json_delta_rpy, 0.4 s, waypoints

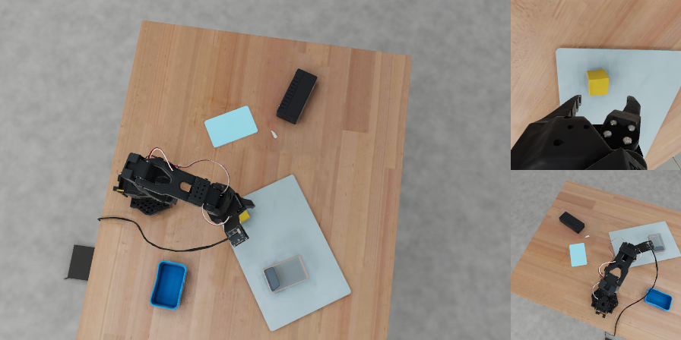R 183 -32 57, 25 -5 -97, 78 60 17, 47. Camera 245 -215 1292, -3 22 -97, 99 13 0

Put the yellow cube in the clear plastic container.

{"arm": {"position": {"x": 2.7, "y": 0.4, "z": -27.5}, "rotation": {"roll": -0.7, "pitch": -2.3, "yaw": 1.1}}}
